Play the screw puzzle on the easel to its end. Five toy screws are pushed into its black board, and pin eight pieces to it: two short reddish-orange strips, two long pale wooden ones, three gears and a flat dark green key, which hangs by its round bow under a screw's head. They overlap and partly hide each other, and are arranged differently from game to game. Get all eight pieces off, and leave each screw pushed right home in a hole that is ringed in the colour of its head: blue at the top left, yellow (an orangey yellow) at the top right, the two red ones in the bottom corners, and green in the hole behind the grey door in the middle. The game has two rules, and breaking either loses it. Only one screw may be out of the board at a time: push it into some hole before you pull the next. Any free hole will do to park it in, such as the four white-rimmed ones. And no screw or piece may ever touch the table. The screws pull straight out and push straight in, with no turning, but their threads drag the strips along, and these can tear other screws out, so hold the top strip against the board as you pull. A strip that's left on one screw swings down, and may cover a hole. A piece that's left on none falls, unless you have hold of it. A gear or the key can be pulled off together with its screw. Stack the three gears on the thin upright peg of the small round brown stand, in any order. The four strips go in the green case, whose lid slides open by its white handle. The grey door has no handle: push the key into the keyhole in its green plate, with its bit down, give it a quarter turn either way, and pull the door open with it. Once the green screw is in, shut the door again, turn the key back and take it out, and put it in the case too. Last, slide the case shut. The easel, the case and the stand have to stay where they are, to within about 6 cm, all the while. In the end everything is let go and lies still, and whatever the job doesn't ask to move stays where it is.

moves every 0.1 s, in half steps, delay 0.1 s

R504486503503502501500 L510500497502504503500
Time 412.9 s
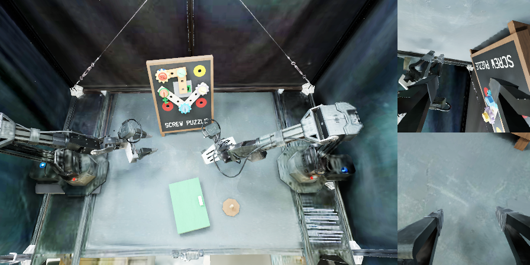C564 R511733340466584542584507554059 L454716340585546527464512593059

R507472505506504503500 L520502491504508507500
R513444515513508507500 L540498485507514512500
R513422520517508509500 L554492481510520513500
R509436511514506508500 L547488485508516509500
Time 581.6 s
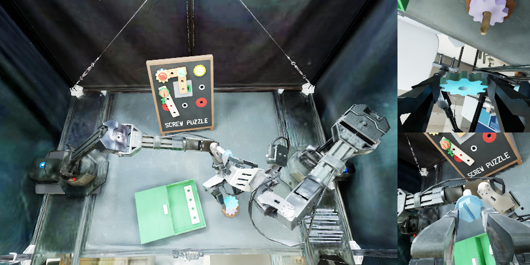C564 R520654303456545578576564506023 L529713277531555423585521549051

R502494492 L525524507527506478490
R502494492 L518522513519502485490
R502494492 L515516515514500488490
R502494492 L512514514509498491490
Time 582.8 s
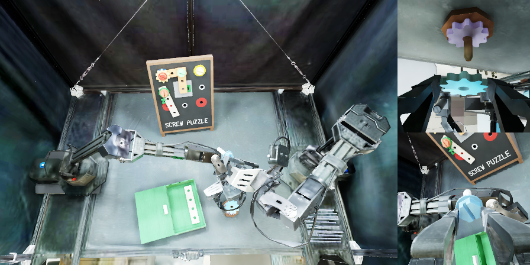C564 R520654302455546577576565506023 L530724275532566432590500543051

R498502501502500499490 L512486514500494496490
R498506501 L514484517500494496490
R499506503 L512486518500494496490
R498506501 L513484515500494496490
R499506503 L513486515498494497490
R499506503 L513486515500494496490
R499506503 L512488516500494496490
R499506503 L512488516498494497490
R499504503 L512486514498494497490
R499506503 L511486515498496497490
R499504503 L511486515500496496490
R499506503 L513486515500494496490
R500504504 L513486515500494496490
R499504503 L514484517500494496490
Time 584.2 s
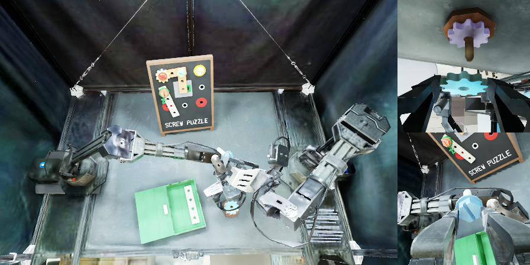C564 R520654302455546576576565507023 L530724275532566432590500543051

R500504504 L514486517500494496490
R499504503 L514488517500494496490
R499504503 L516484516499494494490
R499504503 L514484517500494496490
R499504503 L513484515500494496490
R499506503 L513486515500494496490
R500504504 L514484517500494496490
R500504504 L514486517500494496490
R500504504 L514484517500494496490
R499504503 L516484516499494494490
R500504504 L514482517499494494490
R500504504 L513484515500494496490
R500506504 L513484515500494496490
R500506504 L513484515500494496490
R499506503 L515488519498492497490
R500506504 L516490525498490497490
R500506504 L519494530498490497490
R501506502 L515500526496490497490
R501504502 L514500524498492497490
R500506504 L510500517498492497490
R501504502 L510500517499494498490
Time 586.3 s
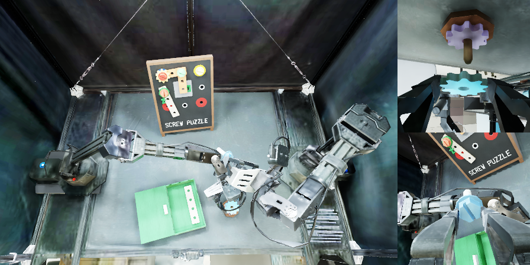C564 R520654302455546576576565507023 L531725275533565432590500544051

R500504504 L510500517499494498490
R500506504 L508502518499494498490
R499506503 L511500519500494496490
R499504503 L509506516501494497490
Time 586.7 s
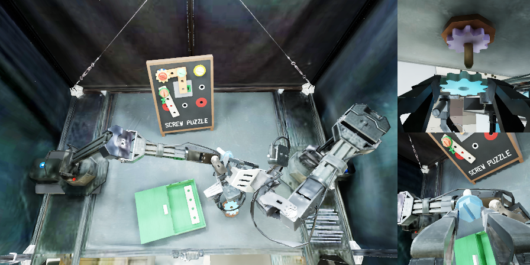C564 R520654302455546576576565507023 L530727275533565432590501544051

R499504503 L511506519501494497490
R499506503 L510508517499494498490
R499504503 L510510517
R499504503 L510508517499494498490
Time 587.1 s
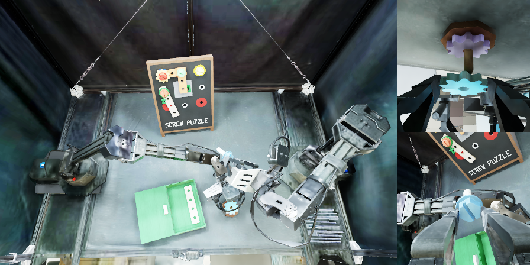C564 R520654302455546576576565507023 L530729275533565432590501544051

R499504503 L510508517501494497490
R499506503 L512508516501494497490
R499504503 L510508517501494497490
R499506503 L511514519504494500490
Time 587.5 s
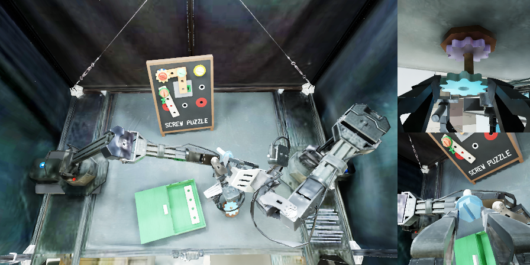C564 R520654302455546576576565507023 L531730275533565432590500544051

R501504502 L512514521510494501490
R500506504 L500500500500500500490
R500504504 L500500500500500500490
R499504503
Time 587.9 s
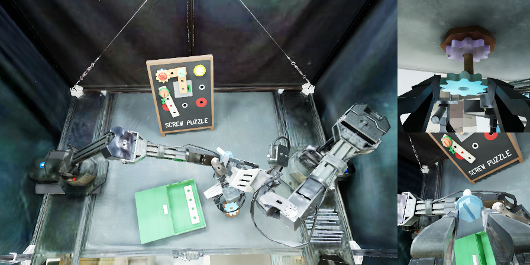C564 R520654302455546576576565507023 L531730275533566432590500543051

R500504504 L504502507
R500504504 L503502505
R499504503 L505494504
R499504503 L506484503
R500506504 L507478508501496497490
R499504503 L508472509
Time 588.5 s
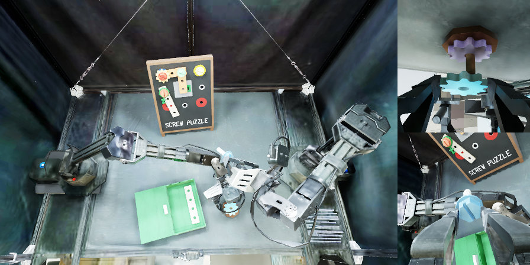C564 R520654302455546576576565507023 L530730275532566432590500543051

R500506504 L508468514500494496490
R499504503 L504466516499494498490
R501504502 L506460519498494497490
R499506503 L509456520497492495490
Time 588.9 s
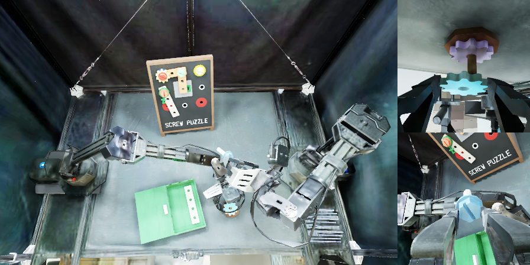C564 R520654302455546576576565507023 L530730275531567433590501543051

R499506503 L509456520497492495490
R500504504 L512460521499492494490
R499504503 L511464519499494494490
R499504503 L511464519499494494490
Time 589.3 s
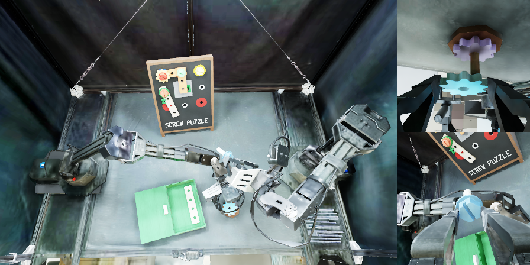C564 R520654302455546576576565507023 L529729275531567432590502543051

R499504503 L511470519499494494490
R499504503 L510474513499496494490
R500504504 L510474513499496494490
R501504502 L512474514499496494490
R501504502 L512474514499496494490
R499504503 L512472514499496494490
R500504504 L513472515499494494490
R499506503 L512472514499494494490
R499504503 L512472514499494494490
R501504502 L511472515499496494490
R500504504 L512472516499496494490
R499504503 L512472514499496494490
R499504503 L512472514499494494490
R499504503 L512472514499496494490
R499506503 L512470514499496494490
R500504504 L513472515499494494490
R500504504 L514472513499494494490
R500504504 L513474515499496494490
R499506503 L512472514499496494490
R499504503 L513472515499494494490
R499504503 L513472515499494494490
R500504504 L513470515501494493490
R499504503 L515470515499494494490
R499504503 L512470514499496494490
R501504502 L512472514499496494490
R499506503 L513470515499494494490
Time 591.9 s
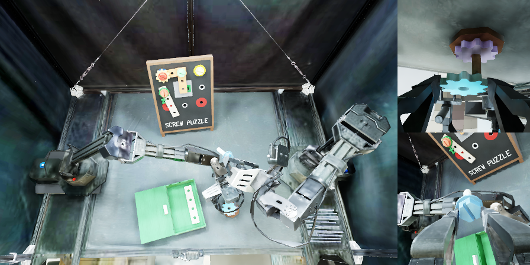C564 R520654302455546576576565507023 L528730275530567432590503543051

R500504504 L515470515499494494490
R499504503 L515472515499494494490
R499504503 L516464516498494492490
R499504503 L519460517499494489490
R499504503 L520458519499494489490
R499504503 L522452522499494489490
R499504503 L524444523498492488490
R501504502 L525444525498492488490
R500502504 L529440527497492486490
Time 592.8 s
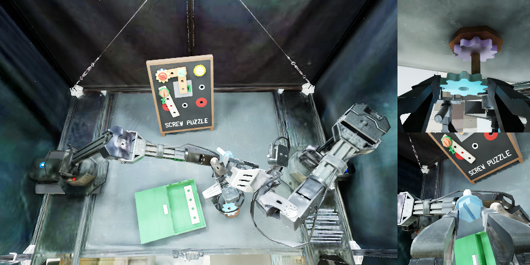C564 R520654302455546577576564507023 L529729275531567432590503543051

L529438527497492486490
R499504503 L528442530498492485490
R499504503 L524452530499492487490
R500502504 L522460527499492489490
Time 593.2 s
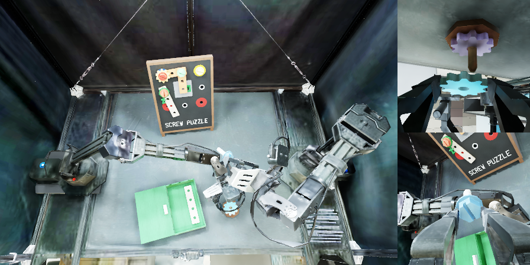C564 R520654302455546577576564507023 L530727275532566432590501544051

R499502503 L521468525498494492490
R500502504 L519478526499494494490
R499504503 L521474525499494494490
R501504502 L516484525499494494490
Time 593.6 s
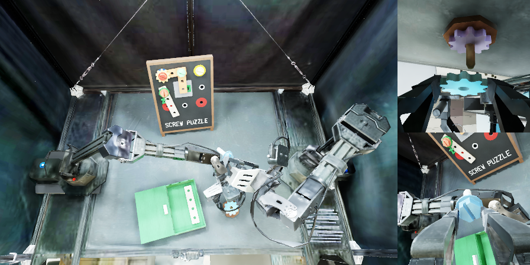C564 R520654302455546577576564507023 L530726275533565432590500544051

R499504503 L514490524500492496490
L514494524500492496490
R499502503 L513498527500492496490
R498504501 L511502524498494497490
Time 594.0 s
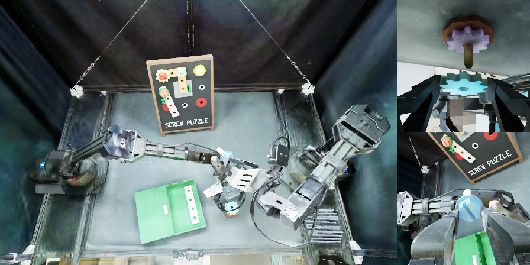C564 R520654302455546577576564507023 L531727275534565432590500544051

L511502524499494498490
L511504524499494498490
R500504500 L511506524499494498490
L512504525500494496490
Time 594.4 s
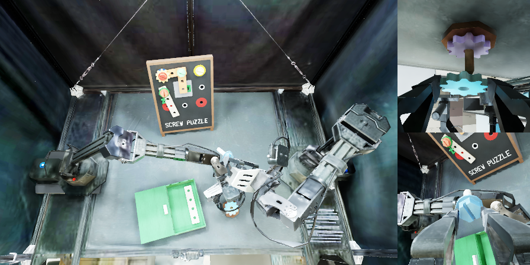C564 R520654302455546577576564507023 L531729275533565432590500544051

L513502520503494498490
L513504515507494501490
L513502515516494505490
L512508516525494507490
